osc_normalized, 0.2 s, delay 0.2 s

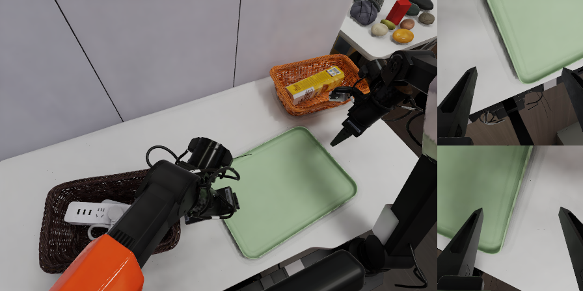R 292 -394 77, 5 30 -95, 33 -90 -27, 70. L 223 3 109, -2 -33 -94, -21 -92 32, 81. Camera 80 68 666, 47 -20 -86, -39 -92 0

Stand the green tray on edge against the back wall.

[-0.011, 0.003, -0.013, 0.026, 0.015, -0.045, -0.48, -0.007, -0.001, -0.043, -0.002, 0.041, 0.051, -0.74]
